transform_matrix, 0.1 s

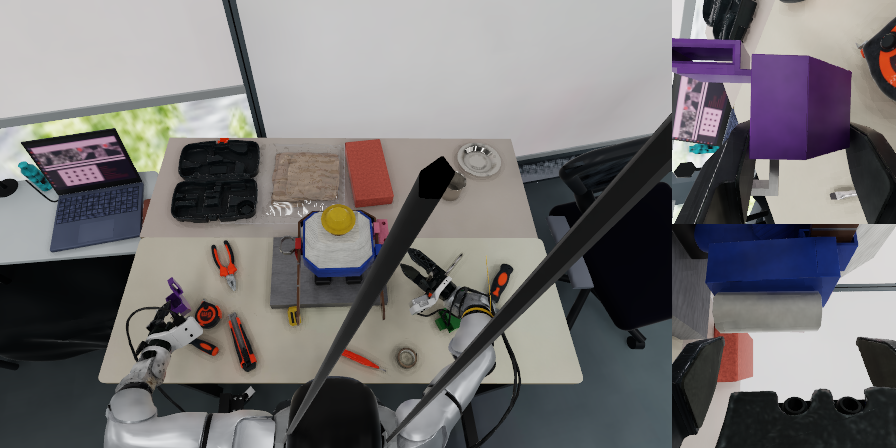R 381 -176 128, 69 72 0, -1 0 100, 82. L 271 382 79, 87 4 -48, -43 -40 -81, 42. Camera -2 0 981, 49 -1 -87, -1 -100 0
right matrix: -0.721 -0.005 0.693 0.381 0.693 0.000 0.721 -0.176 -0.004 1.000 0.004 0.128; gripper: 0.082
left matrix: 0.227 -0.428 0.875 0.271 -0.914 -0.403 0.040 0.382 0.335 -0.809 -0.483 0.079; gripper: 0.042

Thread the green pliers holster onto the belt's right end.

right matrix: -0.757 0.024 0.653 0.356 0.653 0.055 0.755 -0.178 -0.018 0.998 -0.057 0.114
left matrix: 0.113 -0.397 0.911 0.251 -0.939 -0.343 -0.033 0.344 0.325 -0.851 -0.412 0.088; gripper: 0.000
